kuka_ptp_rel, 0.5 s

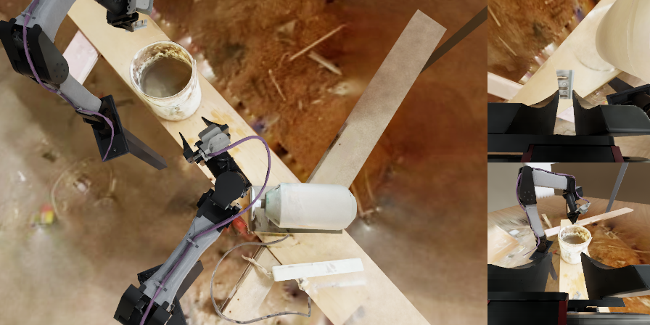R joints 34 105 83 32 -71 11, 291 87 324, -27 96 6, 96 27 -2, 62. L joints 53 92 83 -72 24 77, 215 538 157, 41 -12 -91, -41 -91 -6, 27. Camera 325 -154 1006, 7 17 -98, 93 -36 0

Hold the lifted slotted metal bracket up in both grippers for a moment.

R: GRIP(62.4)
L: PTP_REL {A1 1.20, A2 4.05, A3 -7.69, A4 9.02, A5 -6.38, A6 -0.74}
L: GRIP(0.0)
